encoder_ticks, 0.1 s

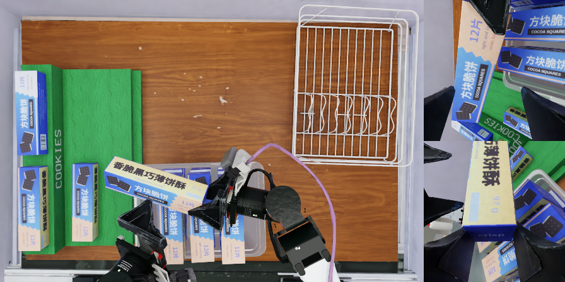R joints 29 95 75 0 -51 34, 314 35 285, 15 96 -22, 61 -26 -74, 44. L joints -37 76 92 -59 5 58, 283 118 325, 54 -51 -67, -81 -7 -59, 84. Camera 452 8 971, -2 0 -100, 2 -100 0
2382,3128,2900,2050,1466,2440,44,1627,2915,3089,1377,2103,2706,84

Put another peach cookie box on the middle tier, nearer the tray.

2381,3126,2899,2051,1467,2442,0,1691,2958,3142,1362,2111,2291,85
